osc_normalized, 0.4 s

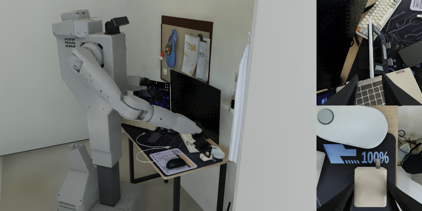R 702 -10 43, 29 28 -91, 71 -70 1, 50. L 285 361 181, 68 -18 -71, -42 -89 -18, 40. Camera 968 -1589 936, -32 88 -34, 94 34 0

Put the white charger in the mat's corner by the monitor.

[0.029, 0.005, -0.011, 0.003, 0.002, -0.003, 0.18, 0.000, 0.000, 0.000, 0.000, 0.000, 0.000, 0.12]
